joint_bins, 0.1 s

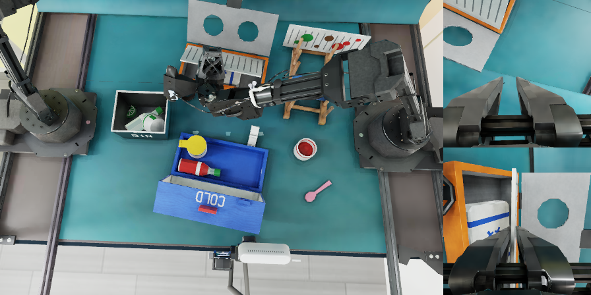R joints -1 38 -7 -66 65 34, 170 57 88, 83 17 -53, 55 -9 83, 4. L joints 49 18 -21 -10 100 122, 297 162 232, -20 -6 -98, -27 96 -1, 15. Camera -277 6 836, 27 0 -96, 4 -100 1

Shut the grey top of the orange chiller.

128 128 129 128 128 128 0 128 128 128 128 128 128 58
